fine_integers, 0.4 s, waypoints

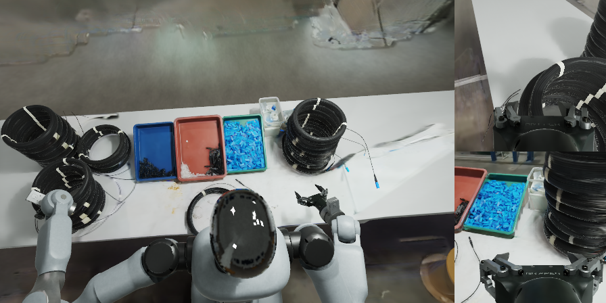R 302 -350 186, 79 20 -58, 24 -97 0, 102. L 296 817 251, 26 66 -71, 93 -38 0, 71. Camera -117 31 1371, 48 -2 -88, -8 -100 -2
30160,-34953,18626,-26727,-3270,-13879,10180,29611,81653,25095,-21251,-14288,-8781,7144

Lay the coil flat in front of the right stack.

30167,-34946,18637,-26728,-3249,-13893,10180,29739,82079,23373,-21227,-14291,-8801,7158
